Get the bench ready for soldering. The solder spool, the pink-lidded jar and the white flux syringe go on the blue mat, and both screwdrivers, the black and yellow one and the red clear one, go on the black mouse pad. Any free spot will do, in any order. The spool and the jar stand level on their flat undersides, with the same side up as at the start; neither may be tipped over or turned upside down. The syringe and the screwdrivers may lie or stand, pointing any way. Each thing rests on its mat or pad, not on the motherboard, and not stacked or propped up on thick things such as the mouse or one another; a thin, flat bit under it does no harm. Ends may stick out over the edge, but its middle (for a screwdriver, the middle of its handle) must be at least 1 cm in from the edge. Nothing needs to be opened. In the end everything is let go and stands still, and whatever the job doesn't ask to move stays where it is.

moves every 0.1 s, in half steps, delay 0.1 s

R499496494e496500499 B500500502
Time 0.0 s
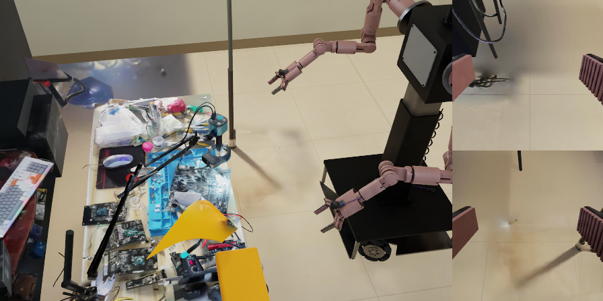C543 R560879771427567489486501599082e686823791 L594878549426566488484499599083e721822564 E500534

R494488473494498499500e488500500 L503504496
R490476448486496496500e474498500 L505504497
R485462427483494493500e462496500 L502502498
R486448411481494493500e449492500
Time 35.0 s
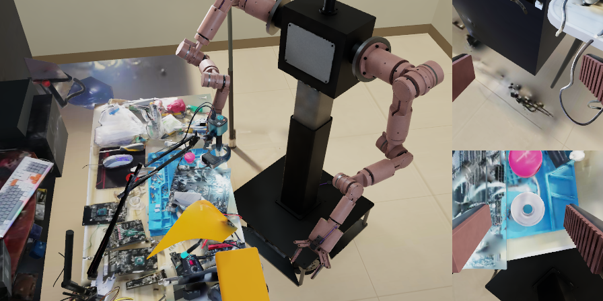C543 R483847631475597501504500600064e478778688 L568855479446566448430499572083e663800564 E500534

R505512593502510504480
R507514609502510504500
R505514616502510504500
R505514616502512504500
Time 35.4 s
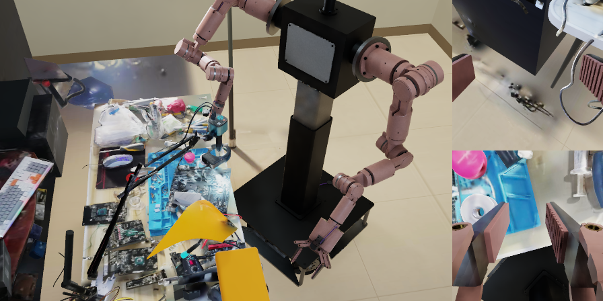C543 R485850653472596503512500599033e475783702 L568855479446566448430499572083e663800565 E500534

R505514616502512504500
R507512617502510504500
R508512616502510504500
R505514616503510506500
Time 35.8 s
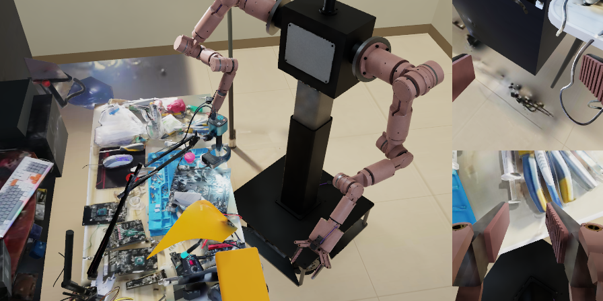C543 R486852675469595506520500598033e472786718 L568855479446566448430499572083e663800565 E500534

R507514617503510506500
R507512617502512504500
R506510600502510504500
R506508583502506504500
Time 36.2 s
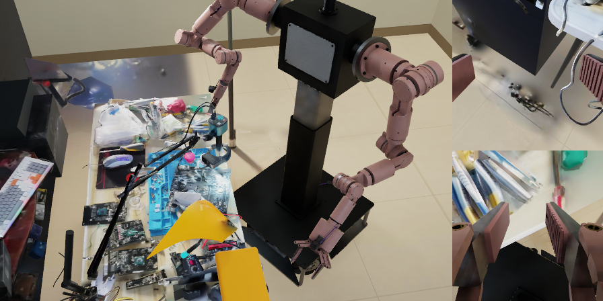C543 R487855700466593510529500596033e472785738 L568855479446566448430499572083e663800565 E500534

R504504545
R500500514
hold
hold
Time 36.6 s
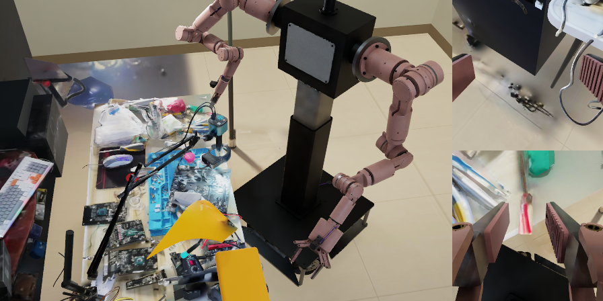C543 R488857712464593512532499595033e473783747 L568855479446566448430499572083e663800564 E500534

hold
R500522497500502500500
R498546496500506500500
R499546501
R499540501500504500500
R499530501
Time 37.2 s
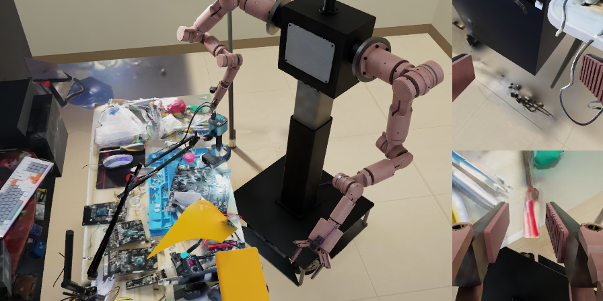C543 R487865710465593512535501594033e474784748 L568855479446566448430499572083e663800564 E500534

R499522501
R501522501
R501522501
R501512501501500499474
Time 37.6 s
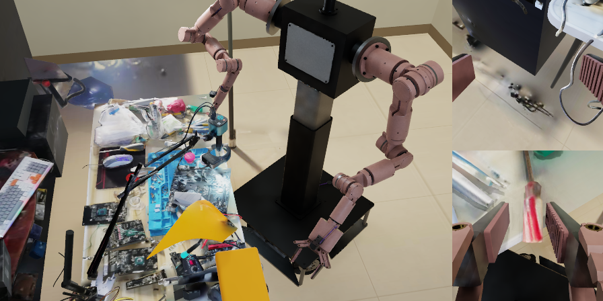C543 R487870710465593513536501593033e475784748 L568855479446566448430499572083e663800564 E500534

R500502503501500499474
R500498500500500500485
R500498500500500500490
R500500500500500500490
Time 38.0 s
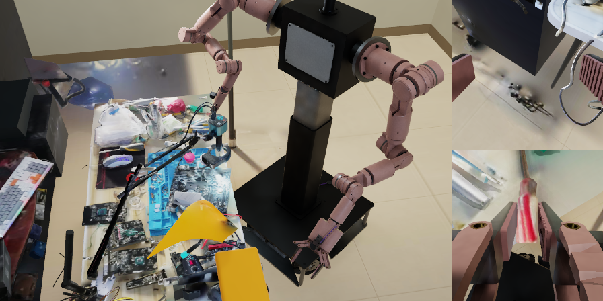C543 R487872711465593513536500593018e476784748 L568855479446566448430499572083e663800564 E500534

R499500499500500500490
R500480500
R499460499
R497446489
R494438480
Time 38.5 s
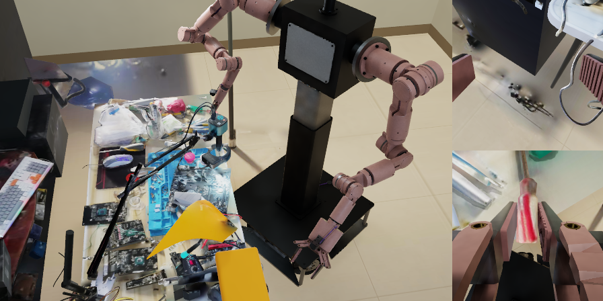C543 R487866711466593514536499593018e475784747 L568855479446566448430499572083e663800564 E500534

R492446479
R493456482
R496478490
R498496496
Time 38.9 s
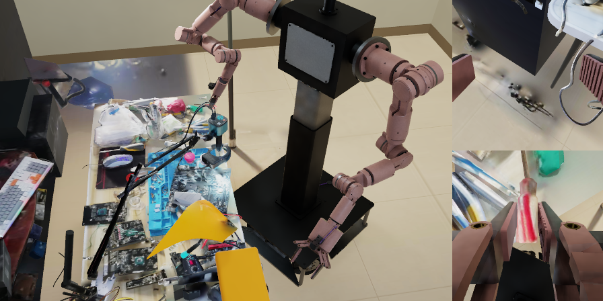C543 R486856707466593514536500593018e472784743 L568855479446566448430499572083e663800564 E500534

hold
hold
R484498476500490500490
R468498455500480500490
R449496432499472501490
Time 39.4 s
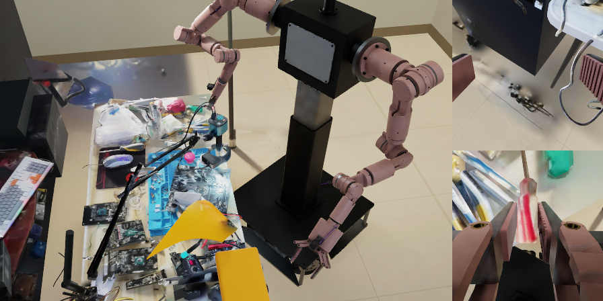C543 R484855704465593511530500595018e470783741 L568855479446566448430499572083e663800564 E500534

R436496414500464503490
R429496410500462503490
R426494407499462501490
R423494410499462501490
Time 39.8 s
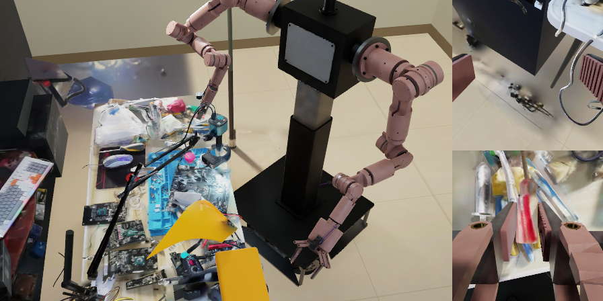C543 R471855685463593501502500600018e461777734 L568855479446566448430499572083e663800564 E500534

R419496411499462501490
R416498417500464500490
R413498420499464501490
R408498423500466503490
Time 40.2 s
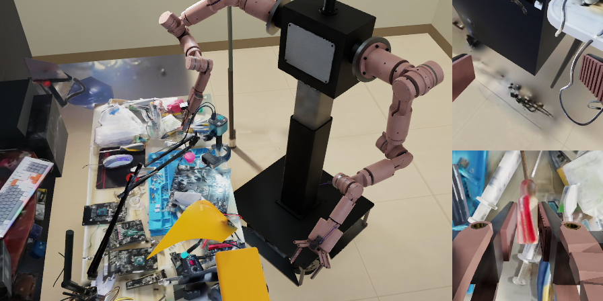C543 R454855666465593489471501596018e453768730 L568855479446566448430499572083e663800564 E500534

R409500427501468501490
R408500429500470500490
R404500433500470500490
R404500433499468501490
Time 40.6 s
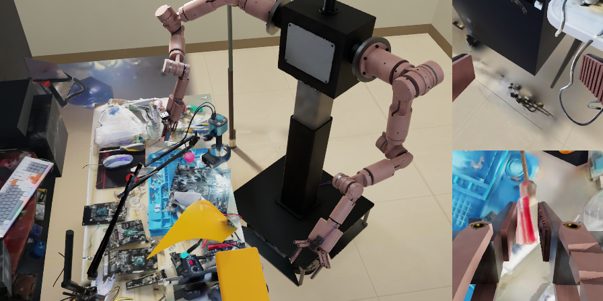C543 R437856651468593481449500586018e449762727 L568855479446566448430499572083e663800564 E500534

R405502434500468500490
R412508441500472500490
R424512444499476499490
R458534468499488499490
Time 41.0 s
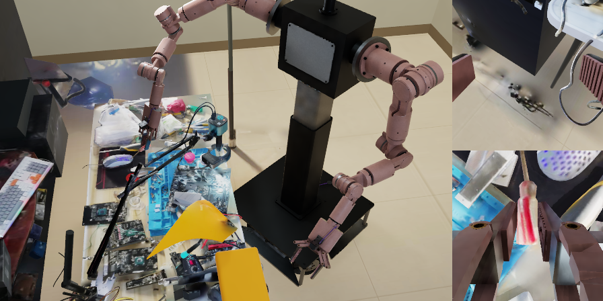C543 R415857637473593474428499570018e448760720 L568855479446566448430499572083e663800564 E500534

R487552488
R501546496
R501532499
R501526499
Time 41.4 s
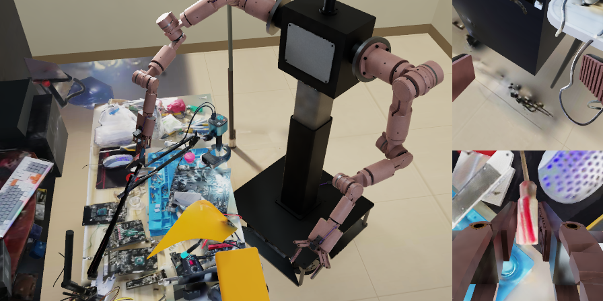C543 R409866632475593471425500566018e452765712 L568855479446566448430499572083e663800564 E500534

R500522500
R500510500500500500514
R501502501500500500513
R500500500500500500510
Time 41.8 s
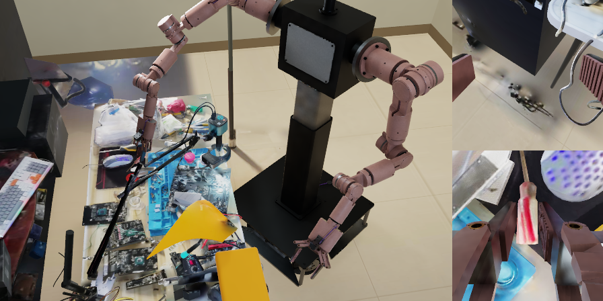C543 R409870632475593471425500566024e453766711 L568855479446566448430499572083e663800564 E500534

hold
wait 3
R500474500
R500446500
R509434508500506500507
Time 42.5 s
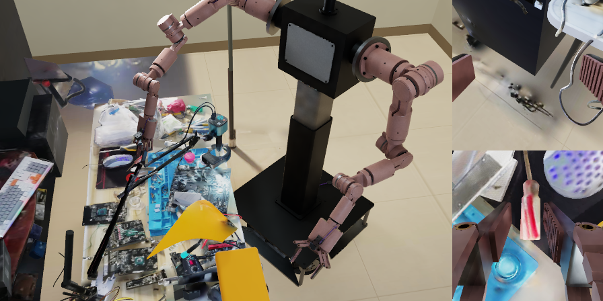C543 R410867632476593472425501566029e452765712 L568855479446566448430499572083e663800564 E500534

R520428514501514499507
R536452523503530497500
R549478530501546496500
R557490530501548496500
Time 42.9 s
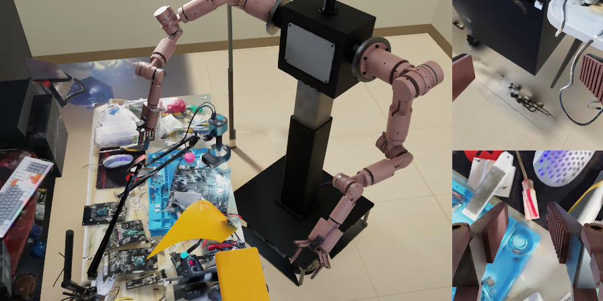C543 R415854636472593477440502580035e448760716 L568855479446566448430499572083e663800564 E500534

R560492533501548496500
R563492532501548493500
R563494532501550493500
R563494532501550496500
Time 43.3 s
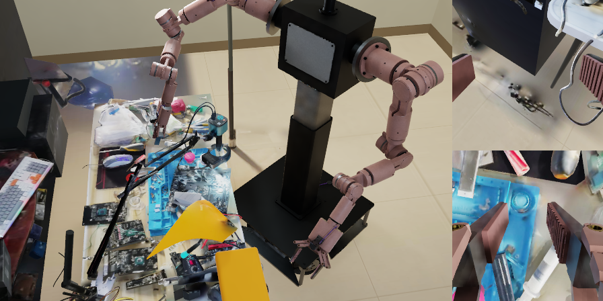C543 R427853643471595489471502596035e450762716 L568855479446566448430499572083e663800564 E500534

R564494534503548494500
R563496532501548493500
R562498531500548494500
R547514523501530496500
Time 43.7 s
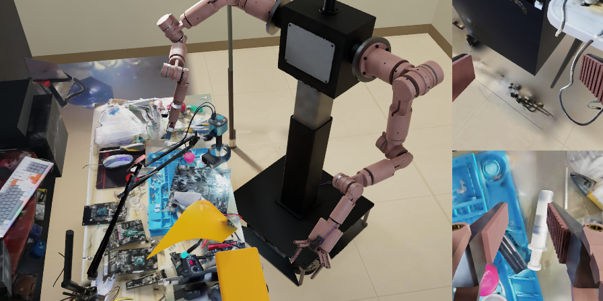C543 R443852652473596503516501599035e453766712 L568855479446566448430499572083e663800564 E500534

R534530516501512499500
R519520509500506500500
R506506503
hold
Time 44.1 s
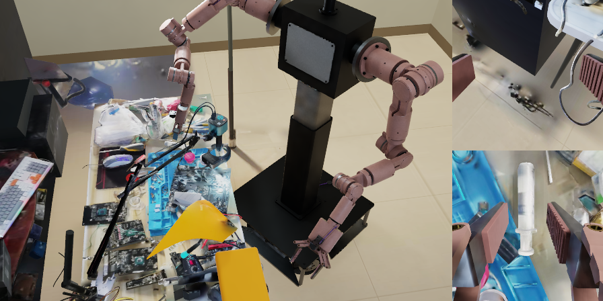C543 R449856655475597507526500597035e456770712 L568855479446566448430499572083e663800564 E500534

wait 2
R499520499
R497544500
R500546503
R501540501
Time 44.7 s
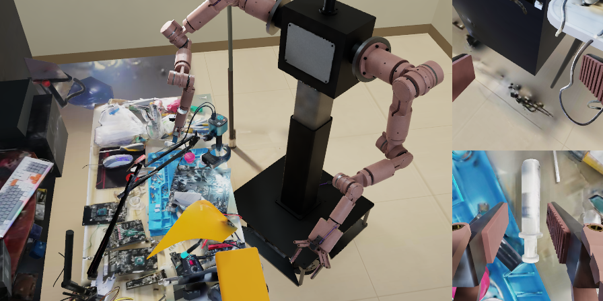C543 R448861654475597505526501597035e457772712 L568855479446566448430499572083e663800564 E500534

R500530500
R501524501
R501522501
R501522501
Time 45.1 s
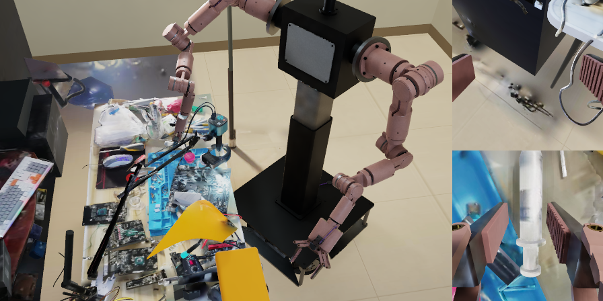C543 R448868654475597506526501597035e460774712 L568855479446566448430499572083e663800564 E500534

R501512501501500499474
R501502501501500499474
R500500500500500500483
R500500500500500500489
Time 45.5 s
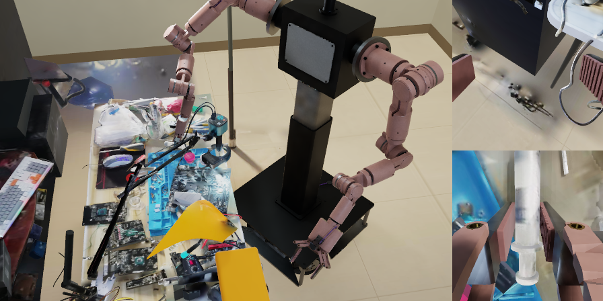C543 R448871655475597506526500597021e461776711 L568855479446566448430499572083e663800564 E500534

R500500500500500500489
R500500500500500500489
R500472500
R500444500
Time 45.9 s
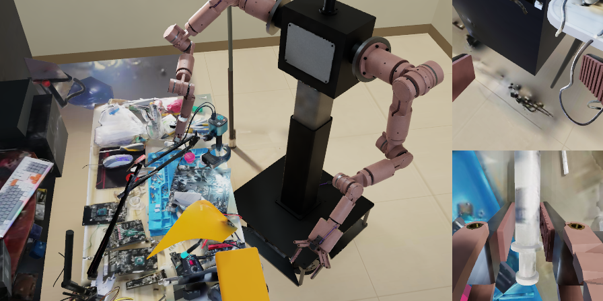C543 R449870655476597507526500597021e460775711 L568855479446566448430499572083e663800564 E500534

R497436497
R497436497
R496464499
R496492499
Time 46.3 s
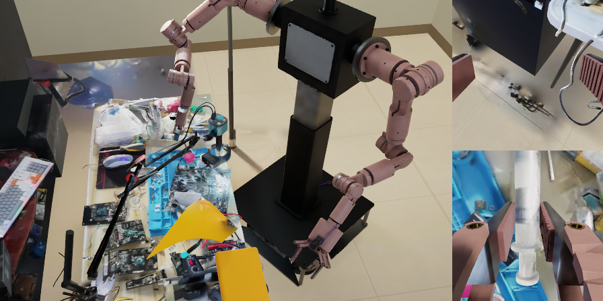C543 R449858655476597507526500597021e457771712 L568855479446566448430499572083e663800564 E500534

hold
hold
R484498485500484500490
R467498471500470500490
R452496460499460501490
